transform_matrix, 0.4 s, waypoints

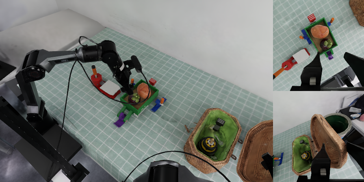R 310 -584 265, 73 -13 -67, -32 -93 -17, 66. L 321 18 202, 23 -16 -96, -56 -83 0, 75. Camera -67 -331 826, 49 38 -79, 61 -79 -1
right matrix: 0.601 -0.322 0.731 0.310 -0.341 -0.931 -0.130 -0.584 0.723 -0.171 -0.669 0.265; gripper: 0.066
left matrix: 0.800 -0.555 0.227 0.321 -0.533 -0.832 -0.155 0.018 0.275 0.003 -0.961 0.202; gripper: 0.075

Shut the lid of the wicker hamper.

right matrix: 0.611 -0.252 0.750 0.313 -0.207 -0.966 -0.155 -0.547 0.764 -0.061 -0.643 0.271
left matrix: 0.800 -0.556 0.228 0.321 -0.533 -0.831 -0.156 0.019 0.276 0.003 -0.961 0.203
